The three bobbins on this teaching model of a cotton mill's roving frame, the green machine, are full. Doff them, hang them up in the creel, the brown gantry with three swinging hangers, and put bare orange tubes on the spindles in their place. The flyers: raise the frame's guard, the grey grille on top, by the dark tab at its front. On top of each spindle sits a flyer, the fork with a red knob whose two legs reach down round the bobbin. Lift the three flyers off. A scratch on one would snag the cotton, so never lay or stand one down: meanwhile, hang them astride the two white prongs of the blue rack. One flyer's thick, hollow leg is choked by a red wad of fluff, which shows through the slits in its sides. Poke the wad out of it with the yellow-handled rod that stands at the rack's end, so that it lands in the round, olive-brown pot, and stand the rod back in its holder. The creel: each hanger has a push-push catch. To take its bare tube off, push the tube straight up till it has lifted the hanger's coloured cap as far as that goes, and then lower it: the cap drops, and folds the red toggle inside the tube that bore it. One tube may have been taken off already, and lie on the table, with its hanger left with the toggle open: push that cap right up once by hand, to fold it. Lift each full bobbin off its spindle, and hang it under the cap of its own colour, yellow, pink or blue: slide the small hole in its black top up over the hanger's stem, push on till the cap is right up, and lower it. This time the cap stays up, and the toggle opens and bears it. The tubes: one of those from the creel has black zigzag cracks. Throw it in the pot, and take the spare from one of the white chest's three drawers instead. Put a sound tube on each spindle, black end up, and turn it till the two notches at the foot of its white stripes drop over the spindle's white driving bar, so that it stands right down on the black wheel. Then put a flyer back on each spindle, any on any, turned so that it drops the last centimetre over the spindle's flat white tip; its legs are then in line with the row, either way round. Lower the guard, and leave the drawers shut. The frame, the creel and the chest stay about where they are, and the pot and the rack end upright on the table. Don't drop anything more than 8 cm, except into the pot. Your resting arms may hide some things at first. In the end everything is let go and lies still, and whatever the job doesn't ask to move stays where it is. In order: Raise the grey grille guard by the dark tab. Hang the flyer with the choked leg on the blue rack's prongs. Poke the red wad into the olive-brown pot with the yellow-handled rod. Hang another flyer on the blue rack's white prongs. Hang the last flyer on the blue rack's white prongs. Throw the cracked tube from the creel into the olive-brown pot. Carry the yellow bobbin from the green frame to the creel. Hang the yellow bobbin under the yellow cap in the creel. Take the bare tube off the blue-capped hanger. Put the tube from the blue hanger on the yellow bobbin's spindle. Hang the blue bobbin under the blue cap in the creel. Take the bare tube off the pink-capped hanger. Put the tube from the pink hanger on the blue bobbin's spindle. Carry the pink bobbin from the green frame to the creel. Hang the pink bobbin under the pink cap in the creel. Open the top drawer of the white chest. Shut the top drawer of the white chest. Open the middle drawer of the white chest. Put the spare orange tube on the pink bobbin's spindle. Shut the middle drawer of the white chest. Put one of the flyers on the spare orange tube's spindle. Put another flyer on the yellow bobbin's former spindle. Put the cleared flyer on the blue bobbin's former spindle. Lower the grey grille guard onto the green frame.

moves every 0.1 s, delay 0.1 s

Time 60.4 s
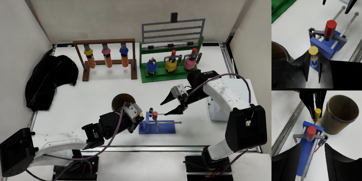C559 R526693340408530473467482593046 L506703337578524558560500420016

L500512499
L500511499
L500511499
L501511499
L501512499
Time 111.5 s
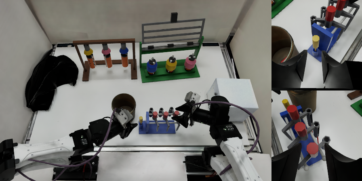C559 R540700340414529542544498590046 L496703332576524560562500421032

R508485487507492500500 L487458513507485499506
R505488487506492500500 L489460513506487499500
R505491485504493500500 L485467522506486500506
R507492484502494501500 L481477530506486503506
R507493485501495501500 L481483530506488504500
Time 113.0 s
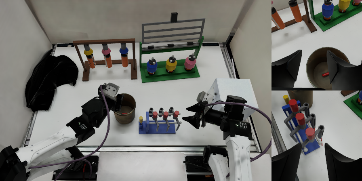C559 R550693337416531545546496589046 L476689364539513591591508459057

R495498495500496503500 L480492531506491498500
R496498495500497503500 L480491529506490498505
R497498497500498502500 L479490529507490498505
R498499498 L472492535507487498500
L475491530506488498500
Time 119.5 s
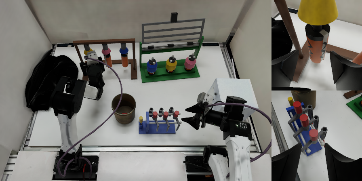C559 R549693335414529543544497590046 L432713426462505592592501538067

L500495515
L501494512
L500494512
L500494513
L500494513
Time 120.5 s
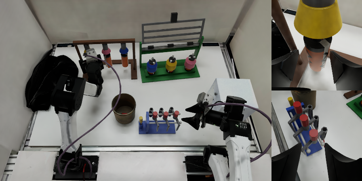C559 R549693335414529543544497590046 L430713430462505592592501538067

L503494505
L503496503502501500460
L502498502501501500460
L502498501501501500460
L501498500501500500463
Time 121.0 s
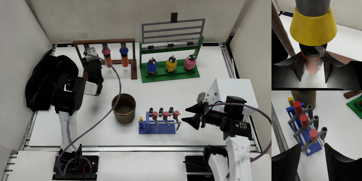C559 R549693335414529543544497590046 L431712431463504593593500537038

L500498500501500500464
L500498500501500500464
hold
hold
L500498500
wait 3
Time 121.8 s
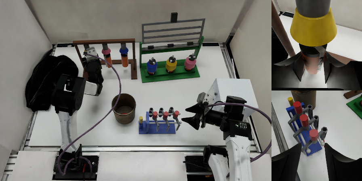C559 R549693335414529543544497590046 L431712431463503593593499537038

hold
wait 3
L500496500499499499490
L501491500499499498490
L501486500499499497490
L501479501499498497490
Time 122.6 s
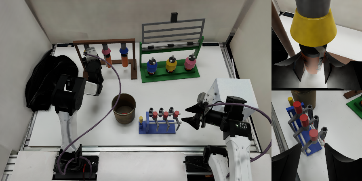C559 R549693335414529543544497590046 L431712431463504593593500537038

L501473501500499497490
L501468500
L499466500
L499466500502499498490
L500472500
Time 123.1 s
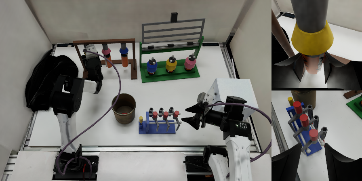C559 R549693335414529543544497590046 L431708432463506593593500537037

L500478499
L500481499
L500482499502499498490
L500481499502499498490
L500480499503499498490
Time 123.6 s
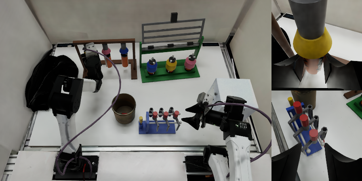C559 R549693335414529543544497590046 L431707432463507592593501537037

L499481499503499498490
L499485500503499498490
L499487501504499498490
L499487501504499499490
L499488502505499499490
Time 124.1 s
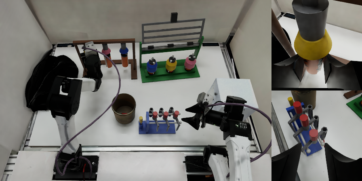C559 R549693335414529543544497590046 L431705431463509592593500538037

L499489502504499499490
L499491502504499500490
L499491502504499500490
L500492502503500500490
L500492502503500500490
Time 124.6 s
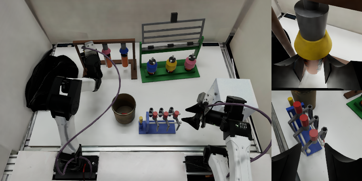C559 R549693335414529543544497590046 L431704431462508592593500538037

L500492502503500500490
L500492502503500500490
L500492502503500499490
L500498502503500499490
L501504502503500500490
L501514501503500500490
L501524501503500500490
L500534501503500500490
L499542499
L499545496
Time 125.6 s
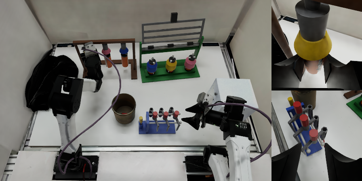C559 R549693335414529543544497590046 L431704433462500592592494538037

L499551493493500502490
L499556491490500502490
L498560491488500503490
L498563490486500503490
L498565489485501503490
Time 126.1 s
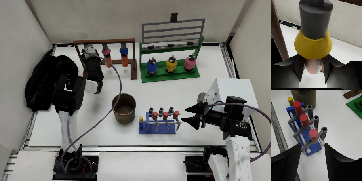C559 R549693335414529543544497590046 L431704435461493592592489538037

L498566489483501504490
L499567488483501504490
L499569488482501504490
L499568488482501504490
L498566488482501504490
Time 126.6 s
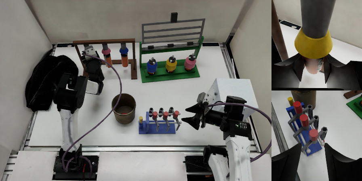C559 R549693335414529543544497590046 L431706435461491592592488538037

L499564487482501504490
L499563487481501504490
L499563487481501504490
L498563487481501504490
L498561487481501504490
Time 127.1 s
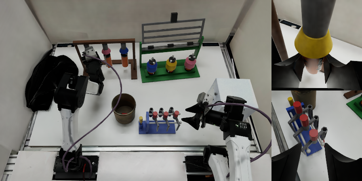C559 R549693335414529543544497590046 L431709435461493592592489538037

L499551489484501504490
L499534493488501503490
L500519496492500502490
L500507498495500501490
hold
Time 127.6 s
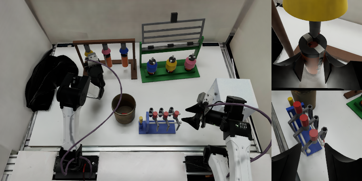C559 R549693335414529543544497590046 L431723431461504592592497539037

hold
L500495501
L500493502
L500493502
L501493502
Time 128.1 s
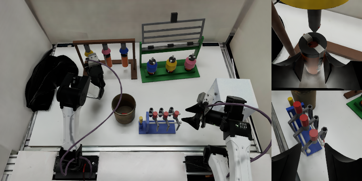C559 R549693335414529543544497590046 L431724431461507592592499539037

L501492502
L501493502
L500493502
L500493502
L500493502
L501493502
L501493502
L501493502
L500494502
L500495501
L500496501
L500497501
L501498501
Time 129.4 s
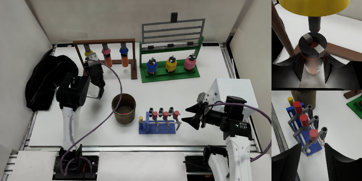C559 R549693335414529543544497590046 L431723431461506592592498539037

hold
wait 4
L501500494500499500490
L502499487500498500490
L508500474
L514502461
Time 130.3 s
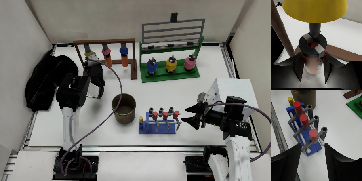C559 R549693335414529543544497590046 L431721430461504592592497540037

L519501454497503502490
L520497454496507502490
L514484456495512504490
L509473458495516505490
L514467454494519506490
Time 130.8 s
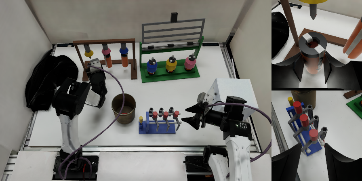C559 R549693335414529543544497590046 L438712414468503595595498532037

L522471450491521507490
L533484447488521508490
L541496447485521508490
L549507449482522509490
L549513450481521509490
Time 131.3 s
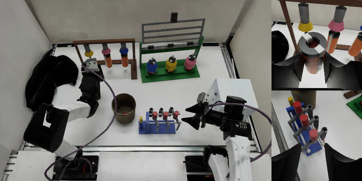C559 R549693335414529543544497590046 L449687397491496599600499509037

L544513450480519508490
L539512450479517507490
L531516453480512506490
L525516457481508504490
L520519463483504502490
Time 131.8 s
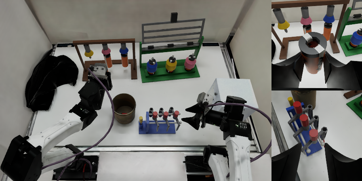C559 R549693335414529543544497590046 L465676378514503599599501486037

L519528465484501502490
L521532466486499502490
L518532473488498503490
L517532478490498503490
L513530483491497503490
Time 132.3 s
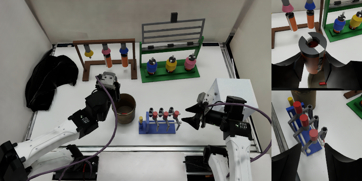C559 R549693335414529543544497590046 L476679365521512597598498479037

L512528486493497503490
L512530488493499504490
L509532492493499505490
L507532494494499506490
L507532494494499506490
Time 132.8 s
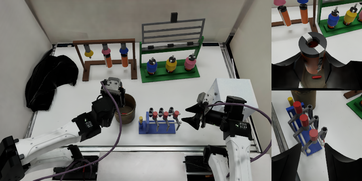C559 R549693335414529543544497590046 L481681361523514596597495478037

L506532495494499506490
L504533496494499506490
L502534498495499506490
L501535498495500506490
L500536498495500506490
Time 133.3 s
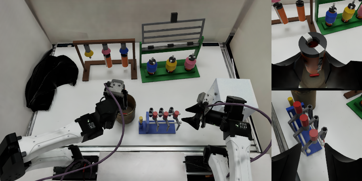C559 R549693335414529543544497590046 L483683359524515596597496477037

L500534498495500506490
L500531498495500506490
L500529499495500506490
L500529498495500506490
L500530498495500506490
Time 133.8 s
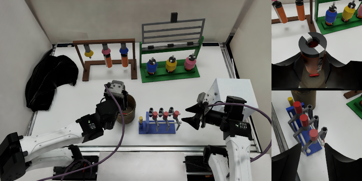C559 R549693335414529543544497590046 L483684359524514596597495477037

L500530498495500506490
L499527498495500506490
L499516499497500503490
L500505499
hold
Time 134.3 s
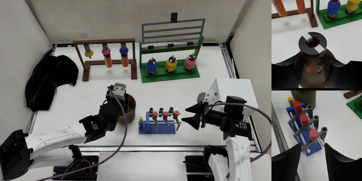C559 R549693335414529543544497590046 L483691359523520595597499477037

hold
hold
hold
L499506500
L500511500
L500514500
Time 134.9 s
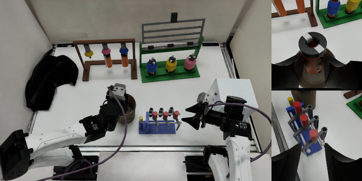C559 R549693335414529543544497590046 L483693359523521595597500477037

L502512500
L503507501
L504504501501499497490
L503501502501499497490
L503501502501499497490
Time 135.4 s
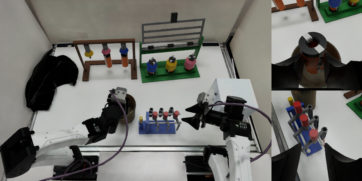C559 R549693335414529543544497590046 L483699358523523595597501476037

L501502502502499497490
L501503502
L501501501502499498532
L502497502502499498532
L501494502502499498530
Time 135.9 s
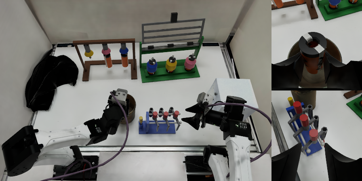C559 R549693335414529543544497590046 L484701358523523595597501476065

L500494502
L500495502
L500495502
L500495502
L500496502
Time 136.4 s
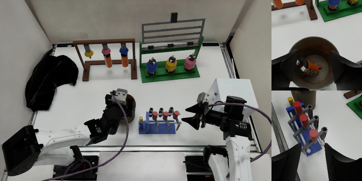C559 R549693335414529543544497590046 L484701358523522595597500477068

L500497501
L501497501
L501498501
L501498501
L501498501
L501498500
L501498500
L501498501
L501498501
L501498500
L501498500
L501498500
L501498501
L501498500
L501498500
hold
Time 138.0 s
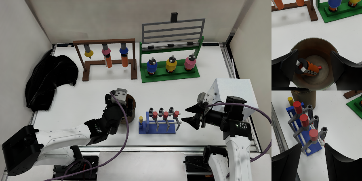C559 R549693335414529543544497590046 L484700359522521595597500477068

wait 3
R503497504497503500500 L498496498500499499500
R506494509495506500500 L496491495
R513487520492512499506 L495485491
R519479531490517499506 L493480487
R518478530493516498500 L493485489
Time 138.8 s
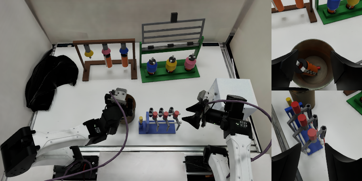C559 R551691338417532546549504587051 L484695357524519595597498476068

R517483537495517499508 L493494492498498502500
R516488541496518499508 L493502494497498504500
R517487549498520499505 L494505494497499505500
R514487541500516499500 L495503494498500503500
R511490543503516498507 L495502496
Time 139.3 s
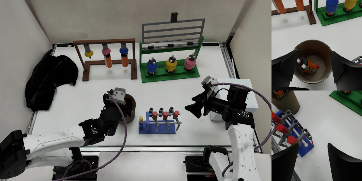C559 R556690351427538557565513575058 L484692354524520595597499476068

R510495545505516498507 L495502498
R508498550506517498506 L496503499
R506507553506517499508 L496504499
R505513554507518500508 L496504499
R503512549508516500505 L496503499
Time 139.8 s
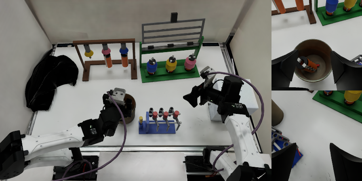C559 R558695365437540566576513564071 L483692354524520595597499476068

R501507550511515500508 L497503499
R499504552514514501507 L498502499
R497502548514513501505 L499502500
R496503549515512501506 L499502500
R495499550516511502506
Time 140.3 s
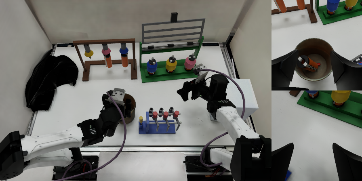C559 R556705379446538575583510555079 L483692354523521595597499477068

R495496549517510502505
R495498549517509502500
R495496550518508502500
R495495551519507502500
R496492553519506502500
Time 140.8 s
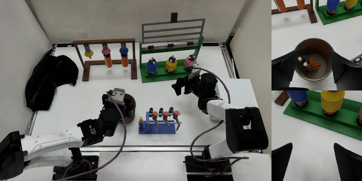C559 R553716393451533580586507550083 L483692354523521595597499477068

R497484553521505503500
R498476551522505503500
R498473540519504503500
R499475533517503502500
R499476529515503502500
